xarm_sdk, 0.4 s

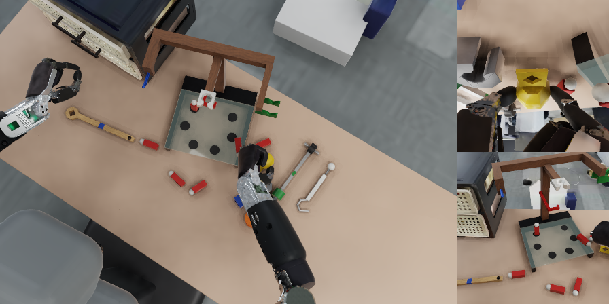R 475 -247 20, 56 -32 -77, 49 87 0, 37, tips 23 17 162, 9 64 151, -2 34 79, -16 33 80, -26 24 71. L 494 285 95, 80 -16 -58, 56 54 63, 0, tips -24 39 155, -10 47 144, 2 34 81, 17 32 80, 27 23 72. Camera 226 -231 1097, 21 8 -97, 39 -92 1
right.set_servo_cartesian([475.4, -246.7, 20.2, -179.8, 40.0, 150.5])
right.set_gripper_position(304)
right.move_thumb(22.8, 17.1, 161.6)
right.move_index(9.4, 64.2, 150.7)
right.move_middle(-1.9, 33.9, 79.2)
right.move_ring(-16.1, 33.2, 79.7)
right.move_little(-25.7, 24.4, 71.3)
left.set_servo_cartesian([493.6, 284.6, 94.6, 132.6, 31.8, 104.5])
left.set_gripper_position(0)
left.move_thumb(-23.9, 38.8, 155.0)
left.move_index(-10.0, 47.1, 143.9)
left.move_middle(1.5, 33.8, 80.7)
left.move_ring(17.0, 32.3, 80.3)
left.move_little(26.5, 23.4, 71.8)

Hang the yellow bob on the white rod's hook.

right.set_servo_cartesian([469.7, -260.7, 52.9, -185.0, 33.9, 142.3])
right.set_gripper_position(0)
right.move_index(9.3, 63.8, 150.7)
left.set_servo_cartesian([493.6, 284.6, 94.6, 132.6, 31.7, 104.6])
left.move_thumb(-23.9, 38.5, 155.2)
left.move_index(-10.0, 46.7, 143.7)
